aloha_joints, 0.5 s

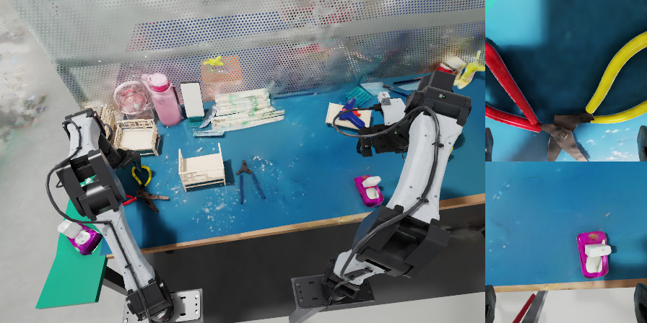R joints -33 85 98 -83 -13 -31, 274 -363 264, 40 1 -92, 1 -100 -1, 96. L joints 21 136 121 -87 7 -30, 389 354 51, -17 -19 -97, 78 -63 -1, 98. Camera -127 9 847, 56 -4 -83, -10 -99 -2
[0.358, 2.379, 2.106, -1.527, 0.123, -0.518, 1.00, -0.576, 1.482, 1.703, -1.450, -0.225, -0.541, 0.98]

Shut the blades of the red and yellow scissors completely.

[0.359, 2.375, 2.079, -1.501, 0.119, -0.514, 1.00, -0.580, 1.482, 1.710, -1.451, -0.227, -0.543, 0.98]
